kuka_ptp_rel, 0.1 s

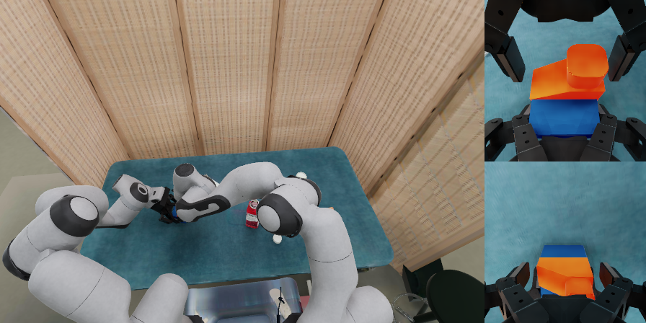R joints 19 46 31 -96 -26 143 112, 480 277 63, 2 18 -98, -99 12 0, 85. L joints 65 42 -44 -124 -8 135 82, 485 308 23, -7 -64 -77, -99 12 0, 61. Camera -85 23 1083, 65 -2 -76, -2 -100 1

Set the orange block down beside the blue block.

R: PTP_REL {A1 -0.05, A2 -0.06, A3 0.00, A4 -0.05, A5 0.01, A6 0.00, A7 -0.02}
R: GRIP(85.0)
L: GRIP(20.7)
